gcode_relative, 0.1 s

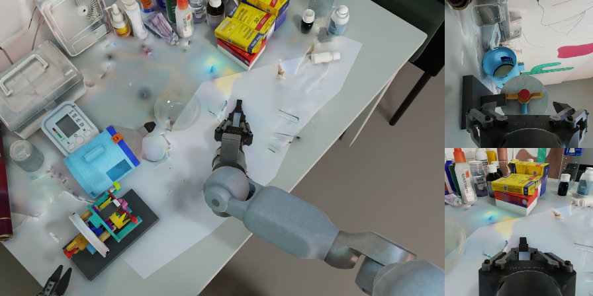R 566 -346 11, 61 -60 -51, -70 -71 -1, 17. L 456 191 118, 53 -84 5, -13 -2 99, 101. Camera 126 24 1280, 28 -21 -94, -59 -81 0

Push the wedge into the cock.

T1 G91 G1 X-0.2 Y0.4 Z3.4 A0.0 B0.0 C0.0 S0.0
T2 G91 G1 X0.0 Y0.0 Z0.0 A0.0 B0.0 C0.0 S101.8
